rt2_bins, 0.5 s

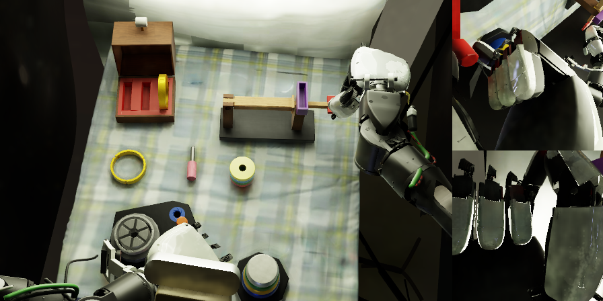R 557 -200 110, 33 66 -67, -89 45 0, 0, tips 43 84 63, 45 58 67, 27 75 4, 41 71 -10, 53 70 -27. L 222 27 62, -15 -18 -97, 78 -63 -1, 19, tips 20 -94 80, 19 -48 81, 19 -74 17, 37 -73 8, 51 -74 -6. Camera 11 -50 1016, 43 4 -90, 8 -100 0

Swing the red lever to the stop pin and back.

0 128 128 128 128 128 128 255 128 128 128 128 128 128 128 128 128 128 128 128 128 128 128 158 111 128 127 127 173 255 128 128 128 128 128 128 128 128 128 128 128 128 128 128 128
